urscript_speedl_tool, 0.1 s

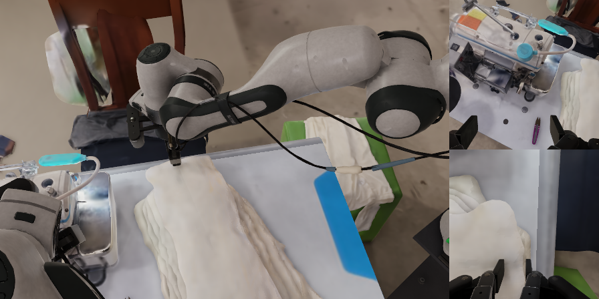R -130 943 651, 3 100 -4, -19 5 98, 31. L -286 635 249, -26 87 41, 82 -2 57, 89. Camera 1025, 0 81 58, 100 0 0

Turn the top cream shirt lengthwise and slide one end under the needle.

speedl(in_tool([-0.003, 0.003, -0.006, 0.02, -0.01, 0.00]), a=5) # right
rq_move(255) # right
speedl(in_tool([0.000, 0.000, 0.000, 0.00, 0.00, 0.00]), a=5) # left
rq_move(0) # left
